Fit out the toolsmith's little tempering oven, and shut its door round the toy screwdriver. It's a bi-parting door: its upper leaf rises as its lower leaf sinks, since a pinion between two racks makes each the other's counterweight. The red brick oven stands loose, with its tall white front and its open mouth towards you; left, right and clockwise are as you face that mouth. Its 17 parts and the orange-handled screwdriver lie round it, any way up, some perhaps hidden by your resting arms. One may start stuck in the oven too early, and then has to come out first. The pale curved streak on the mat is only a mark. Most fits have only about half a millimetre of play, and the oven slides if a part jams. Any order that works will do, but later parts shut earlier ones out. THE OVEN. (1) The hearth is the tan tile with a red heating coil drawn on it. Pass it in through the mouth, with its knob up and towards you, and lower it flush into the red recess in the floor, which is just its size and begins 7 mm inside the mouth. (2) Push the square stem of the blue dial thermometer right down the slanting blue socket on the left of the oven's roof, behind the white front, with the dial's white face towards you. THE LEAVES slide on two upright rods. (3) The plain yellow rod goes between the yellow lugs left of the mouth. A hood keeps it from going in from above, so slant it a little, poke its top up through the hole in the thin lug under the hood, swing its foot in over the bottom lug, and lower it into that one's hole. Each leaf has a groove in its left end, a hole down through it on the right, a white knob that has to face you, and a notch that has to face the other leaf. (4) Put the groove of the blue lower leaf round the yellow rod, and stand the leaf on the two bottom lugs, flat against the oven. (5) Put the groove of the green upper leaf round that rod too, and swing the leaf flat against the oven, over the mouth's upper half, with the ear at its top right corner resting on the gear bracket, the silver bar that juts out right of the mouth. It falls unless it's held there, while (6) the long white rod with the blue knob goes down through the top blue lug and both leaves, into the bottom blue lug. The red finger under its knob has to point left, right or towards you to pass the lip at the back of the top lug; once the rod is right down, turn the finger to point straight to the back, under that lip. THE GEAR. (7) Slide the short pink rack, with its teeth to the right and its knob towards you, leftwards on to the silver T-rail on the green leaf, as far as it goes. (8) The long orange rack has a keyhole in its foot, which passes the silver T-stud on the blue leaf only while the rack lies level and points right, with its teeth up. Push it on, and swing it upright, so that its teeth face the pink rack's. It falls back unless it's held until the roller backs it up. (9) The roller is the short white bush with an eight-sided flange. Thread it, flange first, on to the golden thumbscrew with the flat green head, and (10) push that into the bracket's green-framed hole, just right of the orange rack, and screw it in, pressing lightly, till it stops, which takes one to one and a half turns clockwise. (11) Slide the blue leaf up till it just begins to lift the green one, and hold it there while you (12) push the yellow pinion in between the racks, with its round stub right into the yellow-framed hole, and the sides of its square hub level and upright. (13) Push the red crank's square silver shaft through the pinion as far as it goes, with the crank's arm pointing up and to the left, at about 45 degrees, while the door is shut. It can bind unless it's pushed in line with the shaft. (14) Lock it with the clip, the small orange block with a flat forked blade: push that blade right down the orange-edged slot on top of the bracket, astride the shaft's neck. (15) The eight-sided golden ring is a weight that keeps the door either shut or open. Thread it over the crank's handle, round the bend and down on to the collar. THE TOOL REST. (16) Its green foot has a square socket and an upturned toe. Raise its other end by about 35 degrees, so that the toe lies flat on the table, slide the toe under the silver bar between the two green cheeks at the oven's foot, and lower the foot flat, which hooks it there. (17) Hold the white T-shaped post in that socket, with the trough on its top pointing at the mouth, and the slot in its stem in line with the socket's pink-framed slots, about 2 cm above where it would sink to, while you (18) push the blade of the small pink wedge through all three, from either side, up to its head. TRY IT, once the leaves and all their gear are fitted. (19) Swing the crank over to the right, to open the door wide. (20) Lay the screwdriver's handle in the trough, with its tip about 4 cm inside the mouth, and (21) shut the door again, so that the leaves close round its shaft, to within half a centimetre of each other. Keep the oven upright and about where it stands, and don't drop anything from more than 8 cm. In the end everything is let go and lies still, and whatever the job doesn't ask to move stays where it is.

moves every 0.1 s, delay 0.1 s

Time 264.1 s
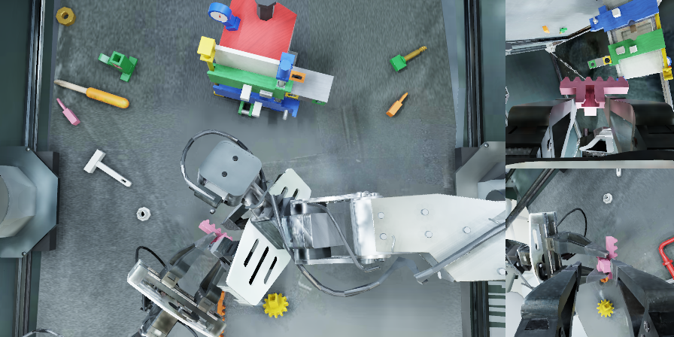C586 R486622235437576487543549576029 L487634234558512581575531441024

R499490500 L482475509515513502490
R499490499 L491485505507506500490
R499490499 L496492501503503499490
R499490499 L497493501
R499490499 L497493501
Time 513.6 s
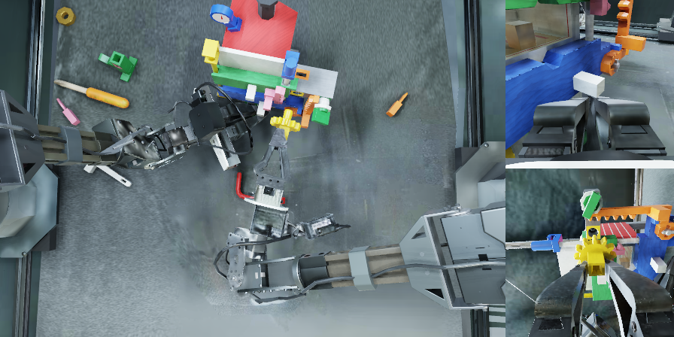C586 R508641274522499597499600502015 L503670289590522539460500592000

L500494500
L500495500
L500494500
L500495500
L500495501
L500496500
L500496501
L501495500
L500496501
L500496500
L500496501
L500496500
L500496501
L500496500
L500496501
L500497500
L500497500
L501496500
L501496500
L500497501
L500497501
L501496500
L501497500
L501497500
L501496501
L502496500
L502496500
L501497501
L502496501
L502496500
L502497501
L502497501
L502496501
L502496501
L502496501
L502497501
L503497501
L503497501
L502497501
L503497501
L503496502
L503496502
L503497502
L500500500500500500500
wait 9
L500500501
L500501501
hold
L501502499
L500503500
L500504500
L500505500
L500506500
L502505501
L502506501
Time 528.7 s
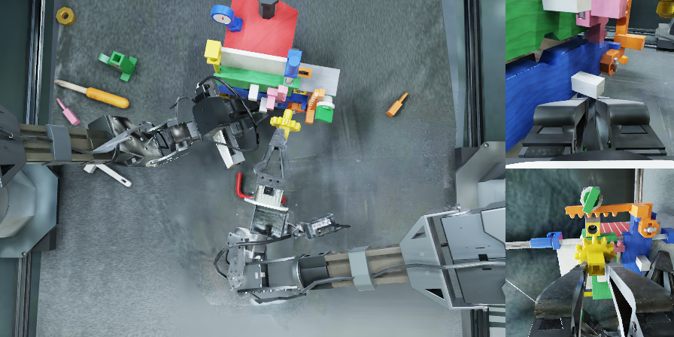C586 R508641274522499597499600502015 L505665290590522538461500592000

L503496501
L503495502
L503495502
L503495502
L503495502
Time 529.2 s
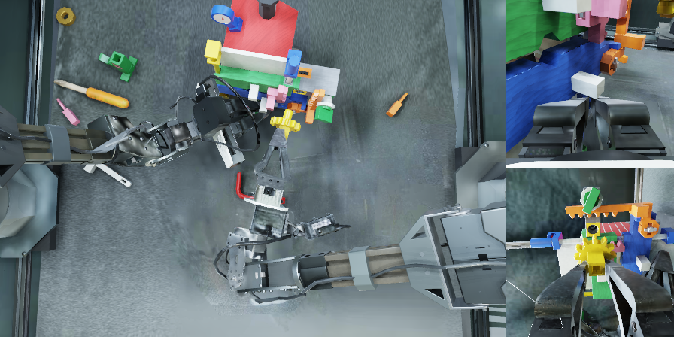C586 R508641274522499597499600502015 L505666290589523538461500592000

L503495502
L503494502
L503494502
L503494502
L503494502
L503494502
L503494501
L503494502
L503494502
L503494502
L503494502
L503494502
L503494502
L503494502
L503494502
L503494502
L503494502
L503494502
L503494502
L503494502
L503494502
L503494502
L504494502
L503494502
L503493502501500497500
L503494502
L503495502
L503497502
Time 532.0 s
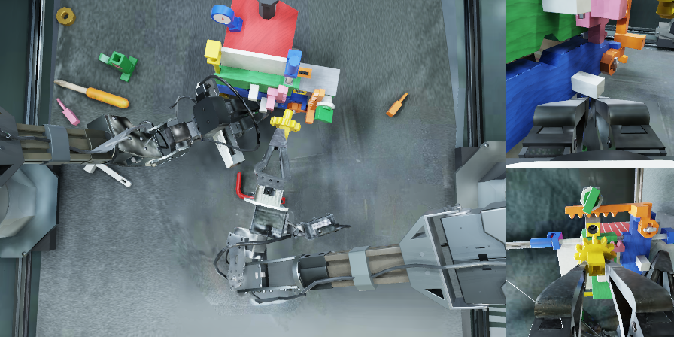C586 R508641274522499597499600502015 L505665290589523538461500592000

L503498502
L502501502
L502502502
L502505502
L503504502
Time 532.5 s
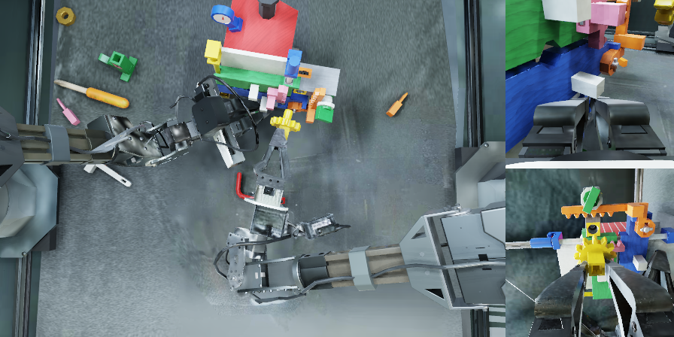C586 R508641274522499597499600502015 L505664290590521539461500592000

L503505502
L504505503
L504504503
L504504502
L504504504
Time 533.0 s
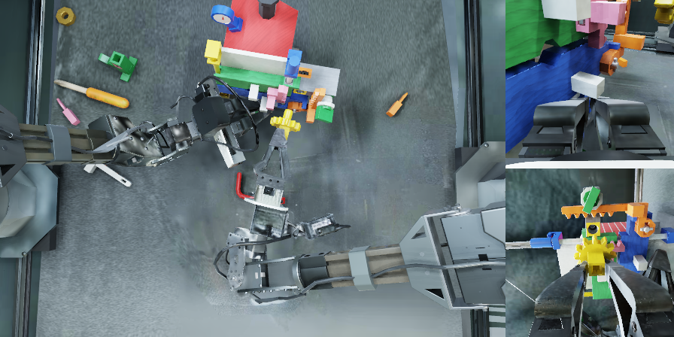C586 R508641274522499597499600502015 L506664290590521539461500592000

L504503504
L504503503
L503504503
L503504503
L503503503
L503503503
L503503503
L503502503
L503502503
L503502503
L503502503
L503502503
L503500503
L502500503
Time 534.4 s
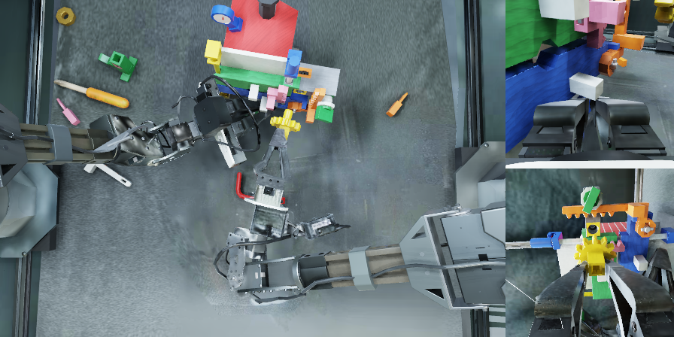C586 R508641274522499597499600502015 L506665290590521538461500592000

L502500503
L502500503
L503500503
L503499503
L503499503
L502498503
L502498503
L502498503
L502497503
L503497504
L502497503
L502496503
L502496503
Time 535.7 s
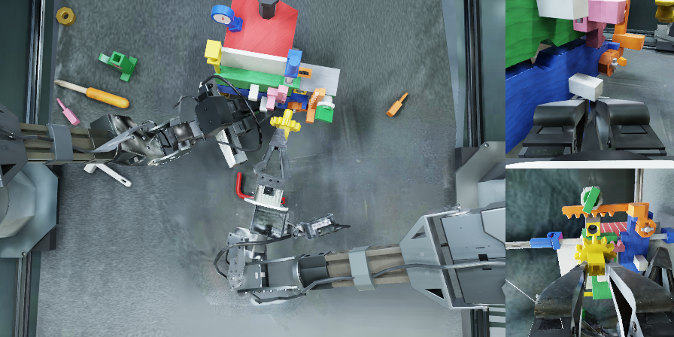C586 R508641274522499597499600502015 L506665290590522538461500592000

L501497503
L502496503
L502496504
L501497503
L501496504
L501496504
L501496504
L501496504
L501496504
L501496504
L501496503
L501495503
L501495503
L501495503
L501494503
L501494503
L501494504
L501494503
L501492503
L501493503
L501492503
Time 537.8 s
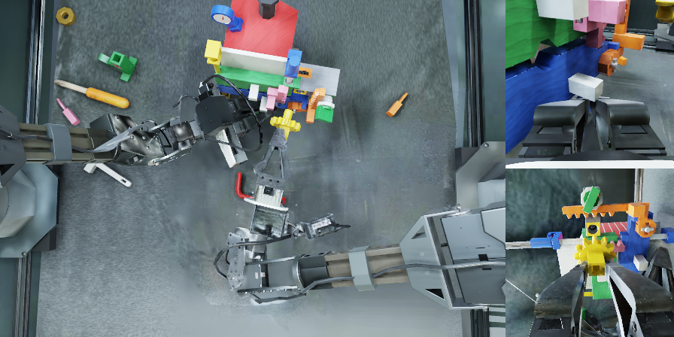C586 R508641274522499597499600502015 L506665290590523538461500592000

L501491503
L500500500500500500500
hold
L499500499
L499499499
L499499497
L498500497
L498499497
L499499496
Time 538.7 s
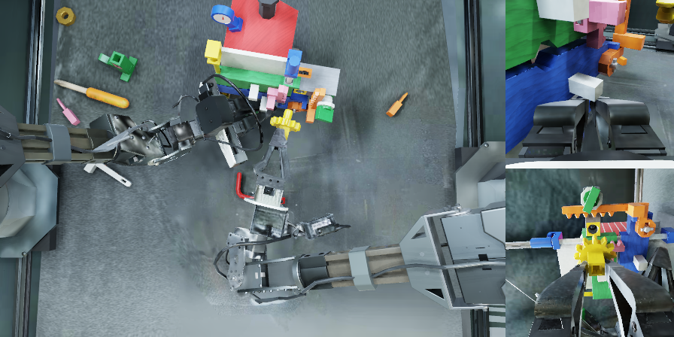C586 R508641274522499597499600502015 L506665290590523538461500592000

L498499497
L498500497
L498499497
L499499497
L499500497
L500500497
L501500497
L501501497
L502500497
L502500497
L502500497
L502501497
L503500497
L503500496
L503499496
L502499497
L503498496
L503498497
L503499497
L503499497
L503498497
L503498497
L503497497
L503497497
L504497496
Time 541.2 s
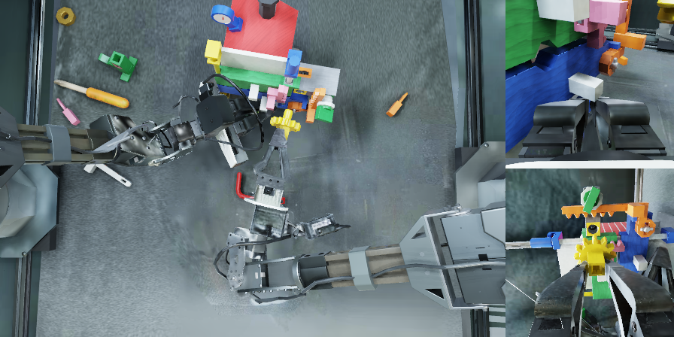C586 R508641274522499597499600502015 L506665290589523539460500592000

L503497497
L503496497
L503496497
L503495497
L503496497
L504495497
L504496497
L503495497
L504494497
L504494497
L504494497
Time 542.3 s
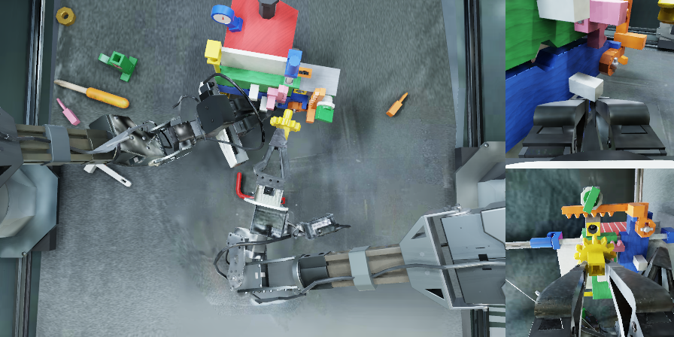C586 R508641274522499597499600502015 L506665290589524539460501592000

L504494497
L504494497
L504494496
L504494497
L504494497
L504495497
L504494497
L504495496
L504494497
L504494497
L504495496
L504494497
L504495497
L504494497
L504495496
L504494496
L504493496
L504493495
L503493495
L503493495
L503493495
L503494494
L502494495
L502494495
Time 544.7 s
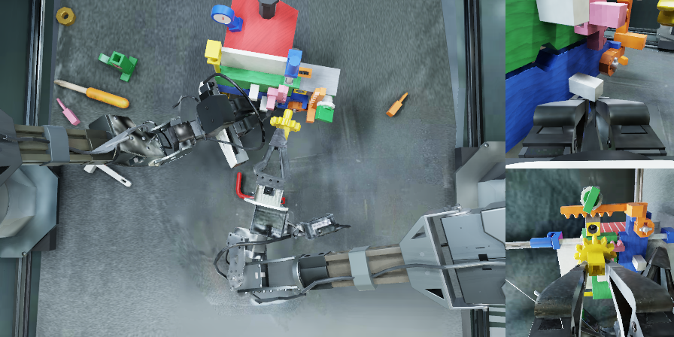C586 R508641274522499597499600502015 L507664290589524539460500592000

L502494495
L502494495
L502494495
L502494495
L502495495
L502494495
L502494495
L502494495
L502494495
L502493495
L502494495
L502494495
L502494495
L502494495
L502494495
L502494495
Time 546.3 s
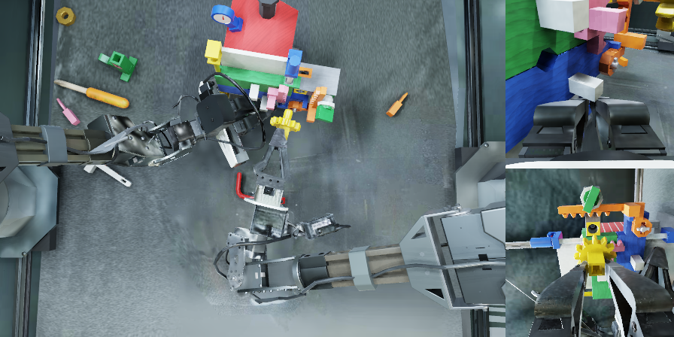C586 R508641274522499597499600502015 L507664290589524539460501592000

L502494495
L502494494
L502494495
L502494495
L502495495
L502495494
L502494494
R501500501 L501495495
R503500502500499500490 L501495495
R504500503500498500490 L500496494
R505499504 L500495494
R504497503500497501490 L499496494
R505497504 L499495494
R505497504 L499496494
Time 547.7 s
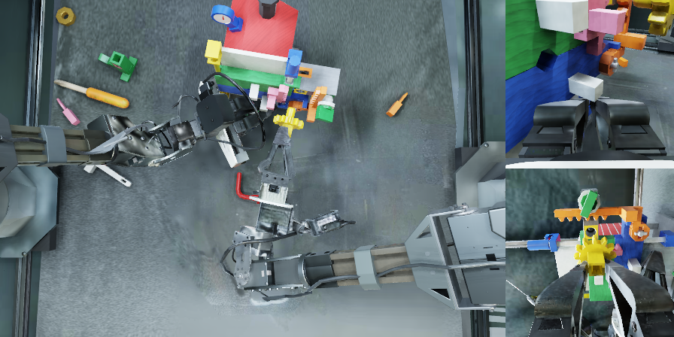C586 R510641275520498598499600502015 L507663290589524539460500592000

R504497504500498501490 L499496493
R503497503 L499496494
R503497503 L499496493
R503497503500498501490 L498497493
R504498503 L498497493
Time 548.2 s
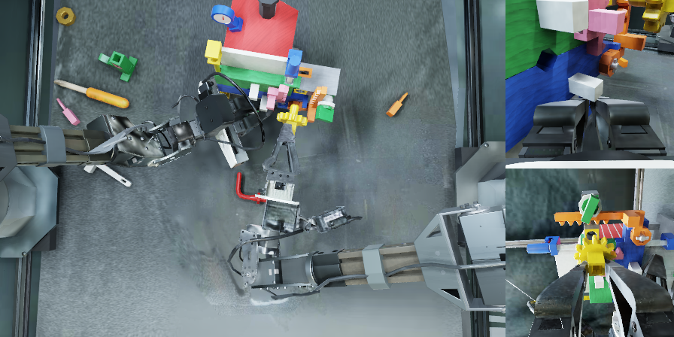C586 R511641276518499598499600501015 L506663290589523539460500591000

R504497503 L499497494
R504497503501498501490 L499497494
R503497503 L499497494
R502498504 L499497494
R501498504 L499497494
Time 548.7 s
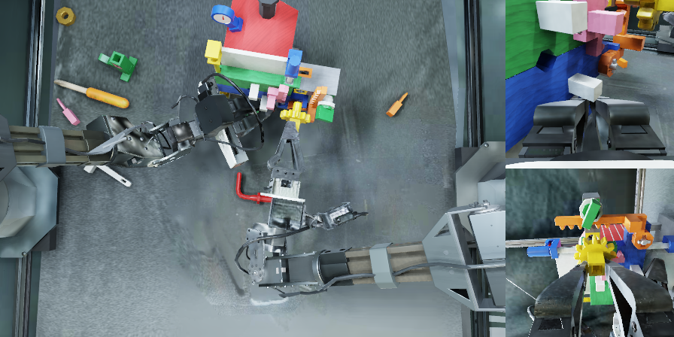C586 R512641277515499599499600502015 L506663290589523539460500592000

R501499505 L499497494
R502498506 L499498494
R502498506 L500499495
R502498506 L500500497
R501498504 L501500497
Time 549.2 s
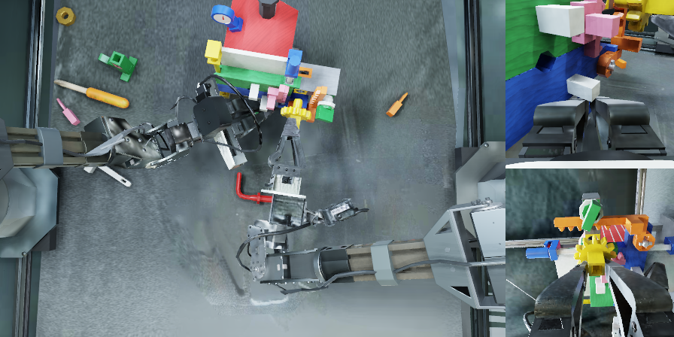C586 R512641278515499599499600502015 L506662289589523539460500592000

R501498503 L501500497
R501498502 L501500497
R501498502 L501500497
R501498502 L501500497
R501498502 L501500497
R501498502 L501500496
R501498502 L501500497
R501498502 L501500497
R501499502 L501500497
R501498502 L501500497
L501500497
L501500497
L501500497
L501500497
L501500497
R500500501 L501500497
R501500501 L500500498
R500500502 L500500498
R501500503 L500500498
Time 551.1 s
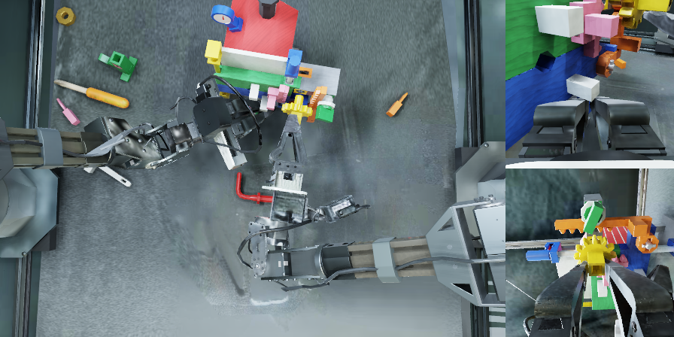C586 R513640280515498599498600502015 L506662289589523539460500592000

R500500503 L501500498
hold
R500500502
R500499502
R500499502
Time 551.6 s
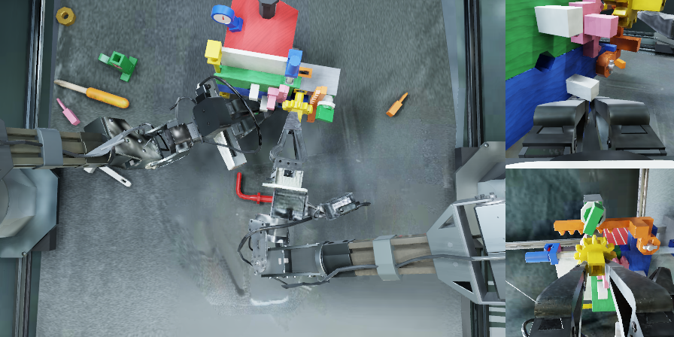C586 R513640281515498599498600502015 L506662289589523539460500592000

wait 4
R500501500
hold
R500501501
R500501502
R501500502
R501500502
R500500501
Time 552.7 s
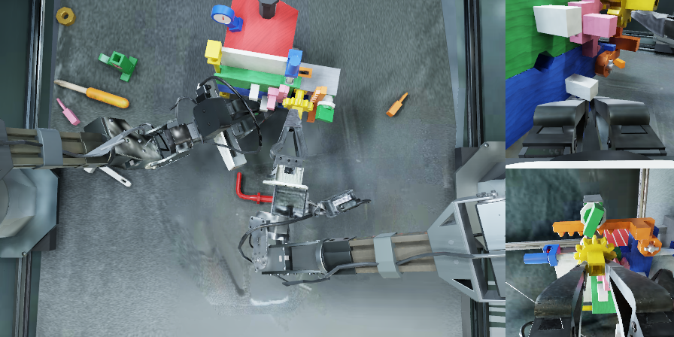C586 R513640282515498599498600502015 L506662289589523539460500592000

R500500502
R500500502
R501500502
R500500502
R500499503
R501500503
R501500503
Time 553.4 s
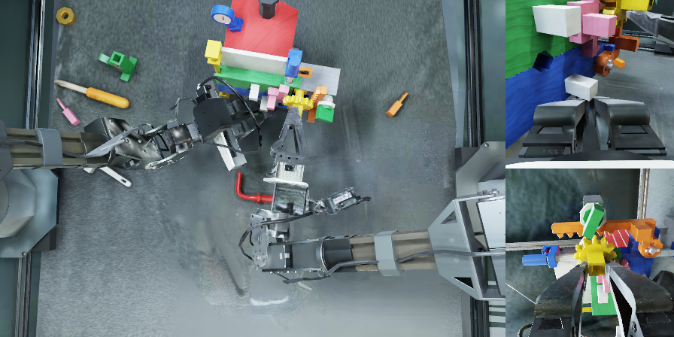C586 R513641283515498599498600502015 L506662288589523539460500592000

R501500503
R500500502
R500500502
R500499502
R500499503
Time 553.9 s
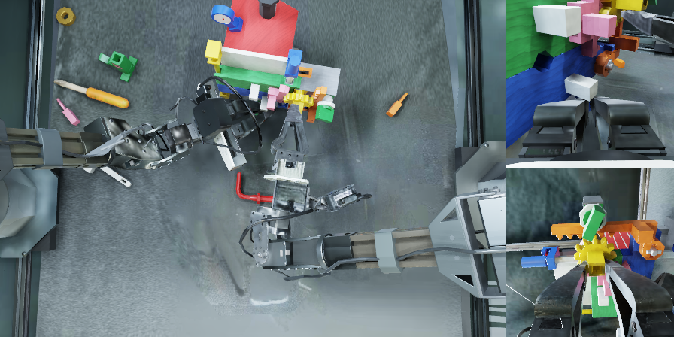C586 R513641284515498599498600502015 L506662288589523539460500592000

R500500503
R501500503
R501499503
R501500503
R500500503
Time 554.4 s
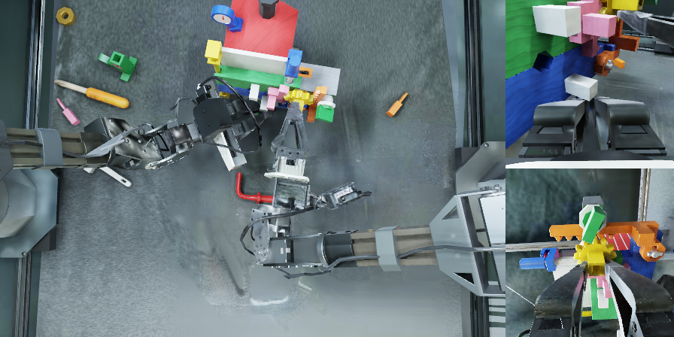C586 R514641285515498599498600502015 L506662288589523539460500592000

R501499503
R501499504
R501500504
R501500504
R500499503
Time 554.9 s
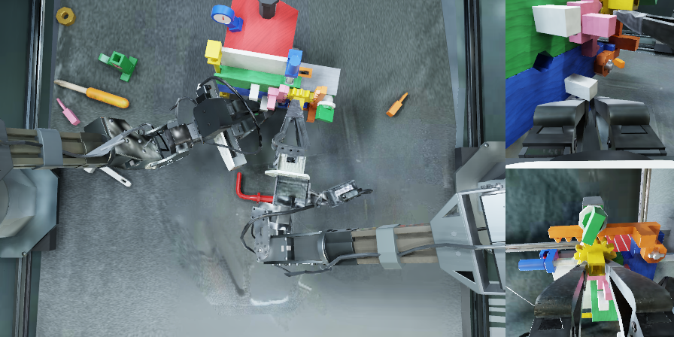C586 R514641285515498599498600502015 L506662288589523539460500592000

R500499503
R500500502
R500500502
R500500502
R500500502
R501500503
R501500503
R500500502
R500499502
R500500500
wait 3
R500500501500500500514
R500500500500500500511
R500500500500500500508
hold
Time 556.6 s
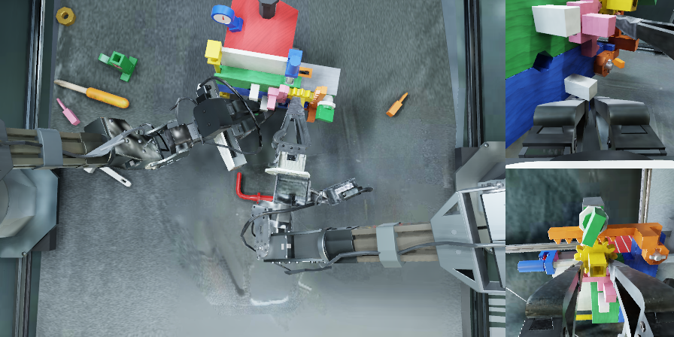C586 R514641286515498599498600502025 L506662288589523538461500592000

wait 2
L500503500
L500505500
R499500496 L499507500
R499500495 L498510499
R499500493 L495511498
R498501490 L493512498
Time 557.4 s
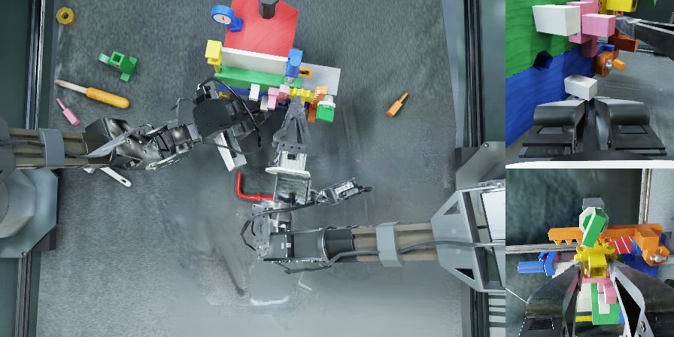C586 R514640286516498599498600502025 L506662288590521539460500592000

R497501488 L491512497
R496500489 L489513496
R497502492 L489514498499500503500
R497502493 L489513500499499503500
R497503492 L488513503499498503500
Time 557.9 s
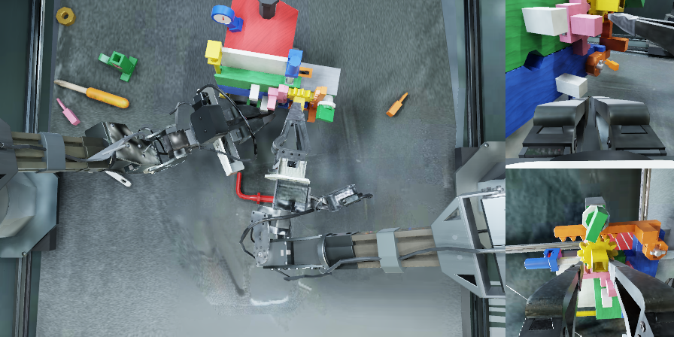C586 R514640284516499599497600502025 L506662286591519537462500593000

R497503492 L487513505499498503500
R497504490 L486514506499497504500
R497504490 L484514507499497504500
R497504490 L484514506499497504500
R497503491 L484512507499497504500
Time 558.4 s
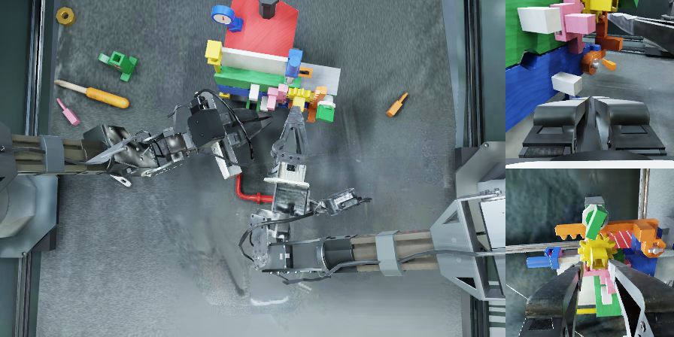C586 R514640282516499599497600502025 L505662284591519536463500593000

R497503491 L485512507498497504500
R497504492 L484513507498497504500
R497504492 L484514508499497504500
R498504492 L484514507499497504500
R498504493 L486513508498497504500
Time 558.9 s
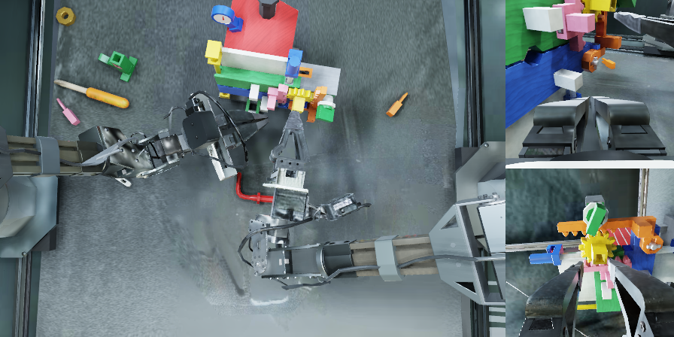C586 R513640280516499599497600502025 L503662284591519536463499593000

R498504494 L487513507498497504500
R498504496 L488513508498497504500
R498503496 L488514508499497504500
R498503496 L488514508499497504500
R498504496 L488513508499497504500
R498504496 L488514509498497504500
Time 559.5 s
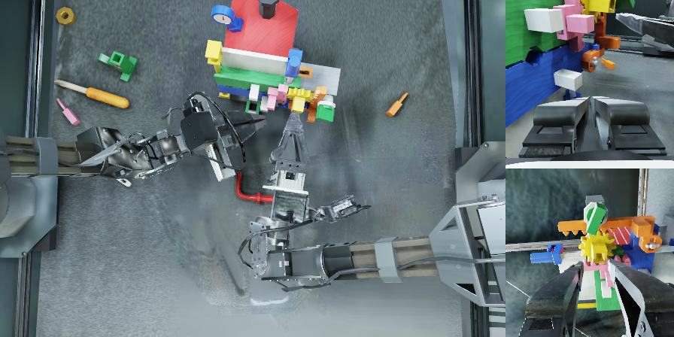C586 R513640280516499599497600502025 L503662283591518536463500593000

R498504496 L488514509498497504500
R498504496 L488515509498496504500
R498504496 L488514510499496504500
R498503496 L488515509499497505500
R499502498 L488515509499497505500
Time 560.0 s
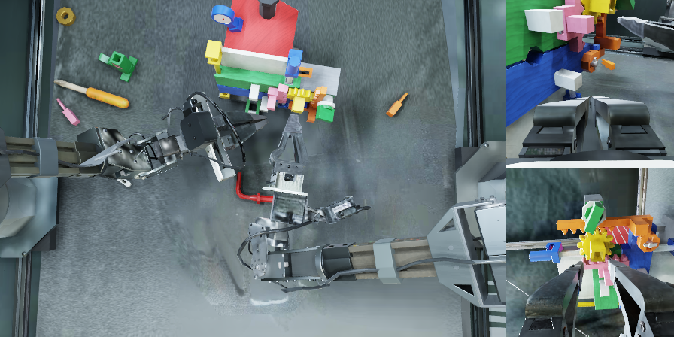C586 R513640279515499599498600502025 L503662283591518536463500593000

L488515509499497504500
L488514509499497504500
L488514509498497504500
L488515509498497505500
L488516509499497505500
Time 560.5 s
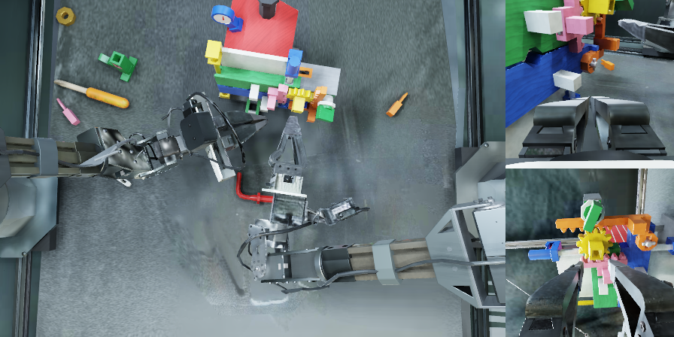C586 R513640279515498599498600502025 L503662283592518536463500593000

L488515510499497505500
L488515510498496504500
L488515510498496504500
L488515510499496504500
L488515509499497505500
L488515509498497505500
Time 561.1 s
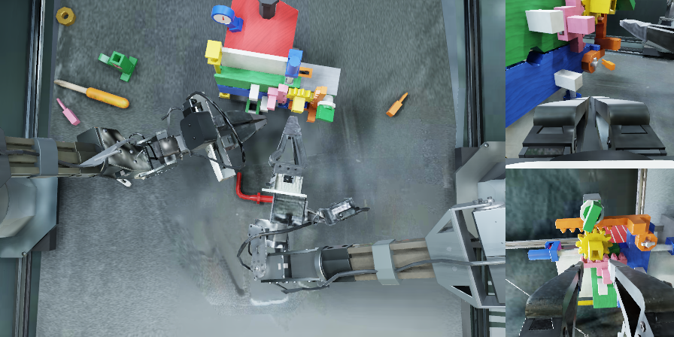C586 R513641279515498599498600502025 L503662283591518536463500593000

L488516508498497505500
L488515509499497505500
L488514510499497504500
L488514509499497504500
R510496491497502509500 L485513496499497505514
R520493481495504518500 L482510483499497505506
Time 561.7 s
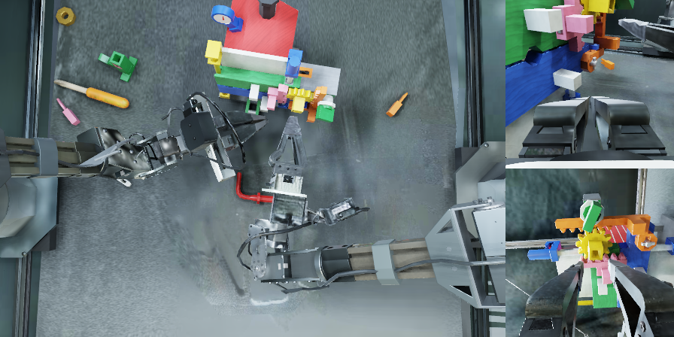C586 R513641279516499599497600501025 L502662283591518536463500593001

R529486469491508529500 L480505465501500509505
R534482460489510536500 L479502456504503514500
R535481458488514540500 L480504464510510524506
R535482459488516541500 L481508475516516532505
R534484463487519541500 L482511489519518535507
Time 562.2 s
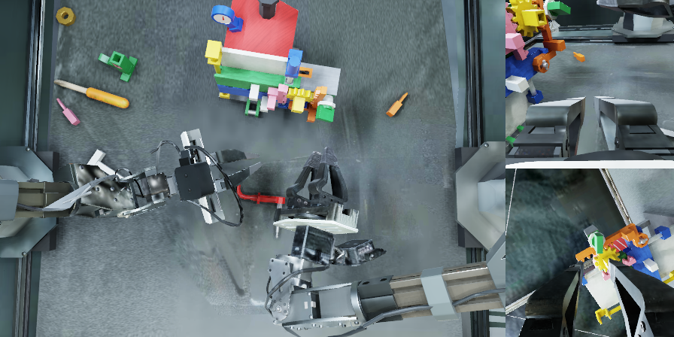C586 R525636264524524594449586491025 L500658264591530528475485596009

R533486465487520540500 L484512492519520535505
R532488469487523538500 L487511494519522533508
R531490471487524537500 L488511500515517527505
R521494483491516523500 L491510501509511520500
R510498492496507510500 L495509503502504512500
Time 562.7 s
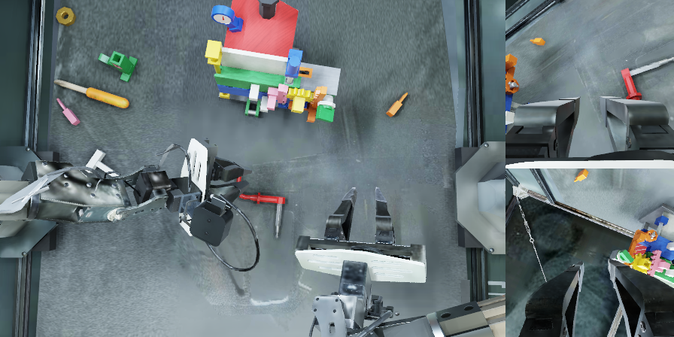C586 R538630251527557577409541502025 L496658257577562515523451584019

R514500491494512515500 L495510504501502509505
R512500492495511514500 L495510506501501508505
R508499495497507508500 L495509507501500508500
R503501498 L495509506499499508500
R502502499 L496508503496498508500
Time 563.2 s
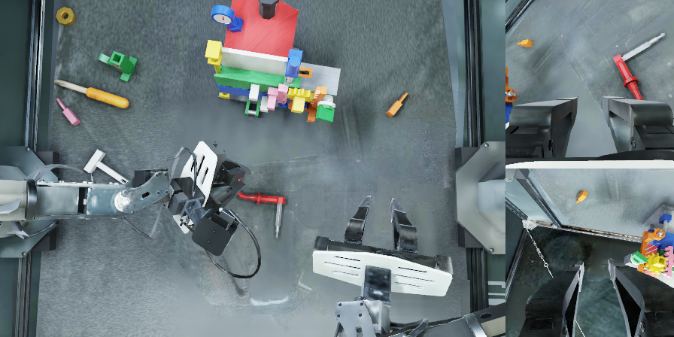C586 R542629248526566570404526511025 L495658257571569514538446575023

R512500493495511513500 L495509498505503512500
R511500493495511513500 L496508499504502509500
R508499495496506508500 L497508499500499505500
R503501498 L499508504497496502500
R501501499 L499508506498497501500
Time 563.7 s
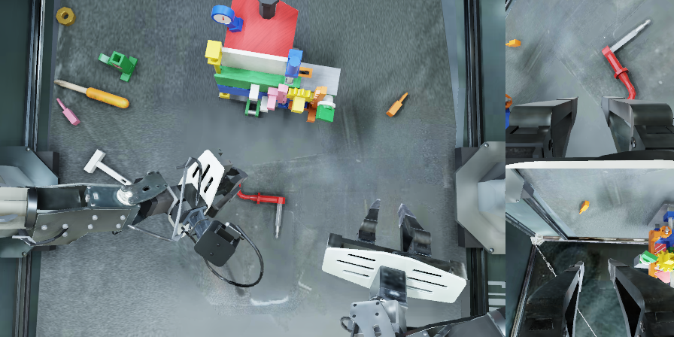C586 R544628247525572565403516519025 L493659255564575516547445569023

L500508505498498501500
L500508505498498501500
L499509505497498501500
L499508505498498501500
L499509505498498501500
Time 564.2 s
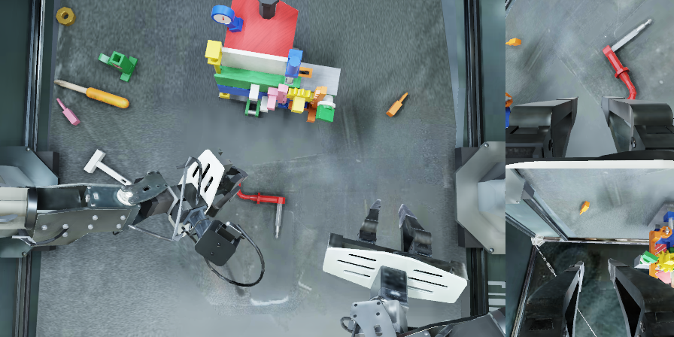C586 R544628246525572564403516519025 L493659255564575516547445569023

L499509505498498501500
L499509505498498501500
L499509505498498502500
L499509505497498502500
L499509505497498501500
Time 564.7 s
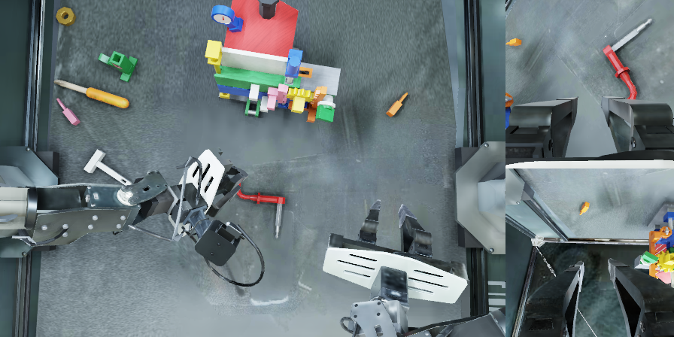C586 R545629246525573564403516520025 L493659255563575516547445569023

L499509505498498501500
L499509505498498501500
L499509506498498501500
L499509505498498501500
L499509505497497501500
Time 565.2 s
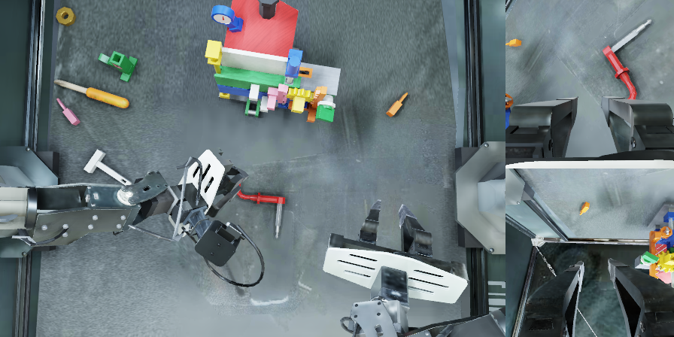C586 R545629246525572564403516520025 L493658255564575516547445569023

L498509506498497502500
L499509505497498502500
L499509506498498501500
L500508505498498501500
L499509506498498501500
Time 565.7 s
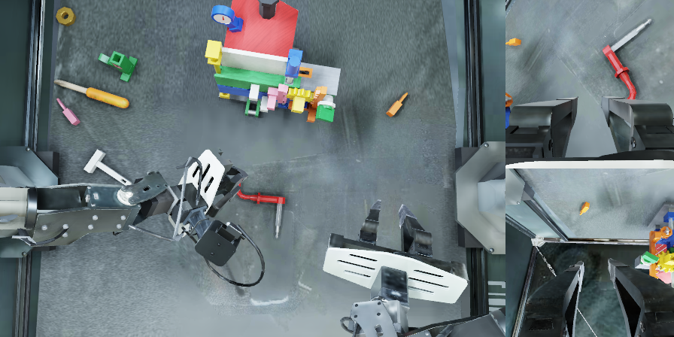C586 R545629246525572564403516520025 L493659255563576516547445569023

L499509505497498501500
L499509506497498501500
L499509505498498501500
L499509506498498501500
L498509507498497502500
L489514516499489506509
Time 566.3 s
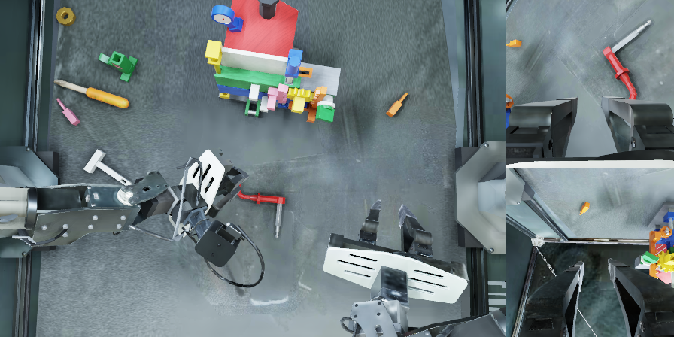C586 R545629246525572564403516520025 L494658255564575516547445569023

L480518526500481510509
L472520531499473512505
L468520532499468512500
L467519530499465511500
L467518527499464510500
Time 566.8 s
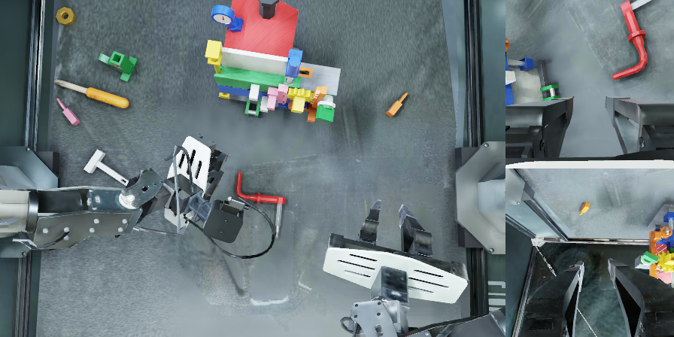C586 R545629246525572564403516520025 L484661264546582535529450581031

L468515523500464509500
L469513519500464507500
L471510515502464505500
L471509513503463505500
L473506510505464504500
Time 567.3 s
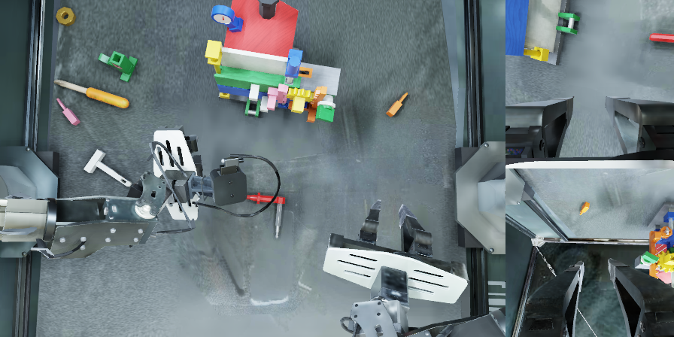C586 R545629246525572564403516520025 L471662270516583553486449585031

L475504508506464502500
L492509499502466495500
L510515490498469487500
L521518485496471482500
L525520483496472481500
